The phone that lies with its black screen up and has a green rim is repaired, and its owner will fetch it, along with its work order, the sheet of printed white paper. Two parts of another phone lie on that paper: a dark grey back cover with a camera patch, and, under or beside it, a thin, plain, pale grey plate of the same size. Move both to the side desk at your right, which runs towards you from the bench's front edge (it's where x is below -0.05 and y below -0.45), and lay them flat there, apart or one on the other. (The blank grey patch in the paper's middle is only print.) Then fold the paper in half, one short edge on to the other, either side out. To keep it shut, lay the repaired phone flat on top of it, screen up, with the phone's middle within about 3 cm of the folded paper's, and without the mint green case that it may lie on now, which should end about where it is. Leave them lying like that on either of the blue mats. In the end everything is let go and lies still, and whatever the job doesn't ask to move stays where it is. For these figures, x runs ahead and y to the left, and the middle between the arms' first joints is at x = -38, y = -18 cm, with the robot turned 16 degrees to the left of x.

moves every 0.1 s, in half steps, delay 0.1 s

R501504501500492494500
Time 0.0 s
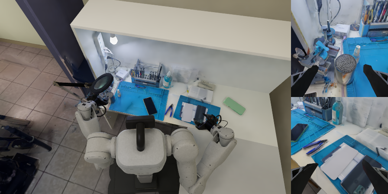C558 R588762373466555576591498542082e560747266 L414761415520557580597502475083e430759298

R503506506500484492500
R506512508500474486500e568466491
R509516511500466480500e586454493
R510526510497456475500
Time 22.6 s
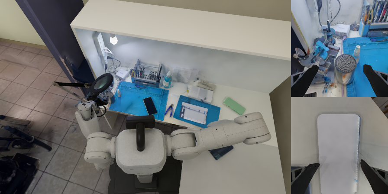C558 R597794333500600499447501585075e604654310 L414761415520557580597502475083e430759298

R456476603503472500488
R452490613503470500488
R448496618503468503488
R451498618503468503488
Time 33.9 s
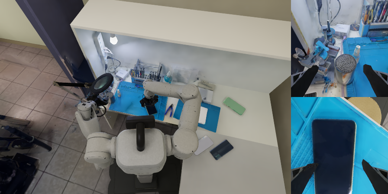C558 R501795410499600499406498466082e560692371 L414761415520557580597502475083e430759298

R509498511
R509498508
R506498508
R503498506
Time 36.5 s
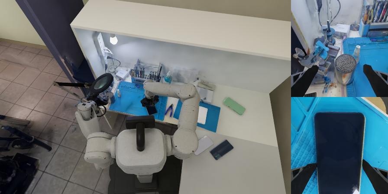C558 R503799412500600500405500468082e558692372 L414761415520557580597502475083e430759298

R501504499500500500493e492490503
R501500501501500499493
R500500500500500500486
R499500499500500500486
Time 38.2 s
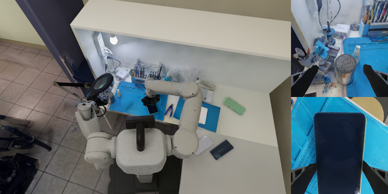C558 R507791411500600500404500471077e563686371 L414761415520557580597502475083e430759298

R613492480500522500490
R627500477501524499490
R626498476500522500490e602512435
R626498476500524500490e597520428
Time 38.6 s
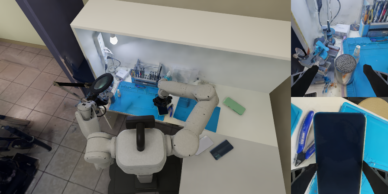C558 R530789407500600500401500486077e580683362 L414761415520557580597502475083e430759298

R622500474501524501490
R622500474500524500490
R623498476500524500490
R626498478500524500490
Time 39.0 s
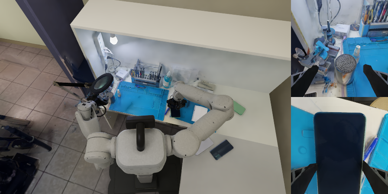C558 R556790401500600500400500503077e597685346 L414761415520557580597502475083e430759298

R624498477500524500490e551520418
R629498478501524501490e544522419
R627500477501526501490
R622500477500526500490
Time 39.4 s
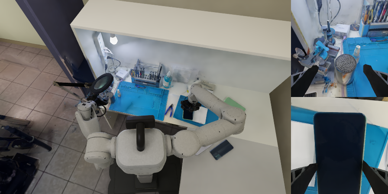C558 R582789396500600500402500520077e607688331 L414761415520557580597502475083e430759298

R614498481500522500490
R586512487501516499490
R558528493501512499490
R527538493500506500490
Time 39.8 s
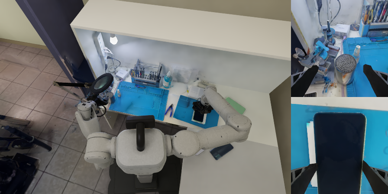C558 R601791393499600500405499533077e610689323 L414761415520557580597502475083e430759298

R517540494
R506524497
R507508496
R504500499
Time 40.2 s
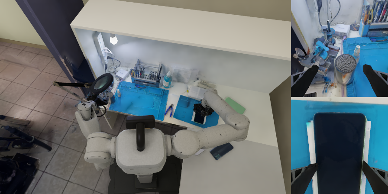C558 R603797392499600500406499534077e609690324 L414761415520557580597502475083e430759298

R503500500
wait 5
R503502500
R503504500
R500504500
R499504501
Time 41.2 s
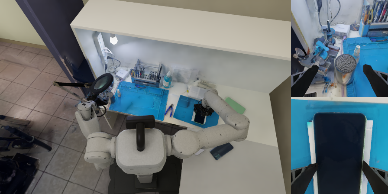C558 R604797392500600500406500535077e609690324 L414761415520557580597502475083e430759298

R499504501
R500506500
R499506499
R499506499
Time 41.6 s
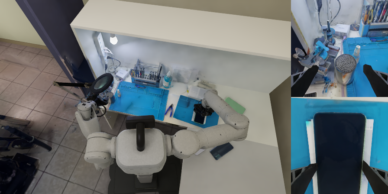C558 R604798392500600501406500535077e609690325 L414761415520557580597502475083e430759298

R499506499
R499506499
R500500500
hold
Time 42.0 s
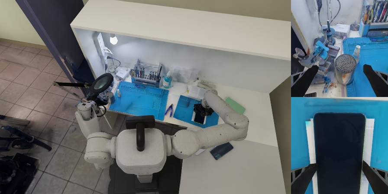C558 R604798393500600501406500535077e609691325 L414761415520557580597502475083e430759298

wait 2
R500500500500500500514
R500500500500500500507
R500500500500500500505
hold
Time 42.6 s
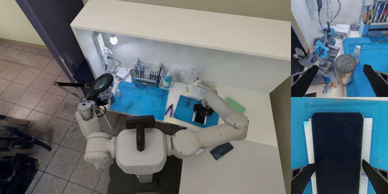C558 R604798393500600501406500535081e609690325 L414761415520557580597502475083e430759298

hold
hold
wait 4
R500476500
R500450500
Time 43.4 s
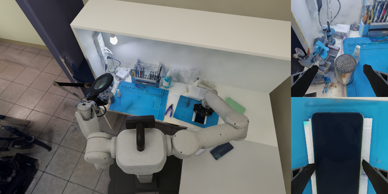C558 R604798392500600500406500535082e609690324 L414761415520557580597502475083e430759298

R497424503
R494410506
R494426509
R496448510
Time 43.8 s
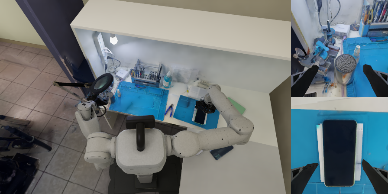C558 R605783392500600499406500535082e611689319 L414761415520557580597502475083e430759298

R497474503
R497490503
hold
hold
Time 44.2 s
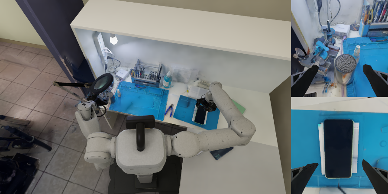C558 R604779392500600500406500535082e611688318 L414761415520557580597502475083e430759298

hold
hold
hold
hold
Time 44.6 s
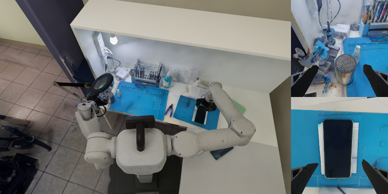C558 R604778392500600500406500535082e611688317 L414761415520557580597502475083e430759298

hold
hold
hold
hold
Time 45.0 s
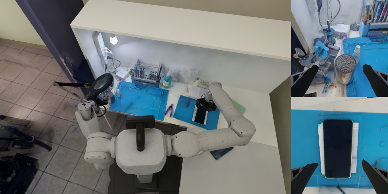C558 R604778392500600501406500535082e611688317 L414761415520557580597502475083e430759298

hold
hold
hold
hold
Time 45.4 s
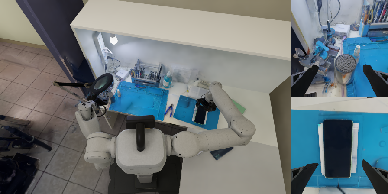C558 R604778393500600501406500535082e611688317 L414761415520557580597502475083e430759298

hold
hold
hold
hold
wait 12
done
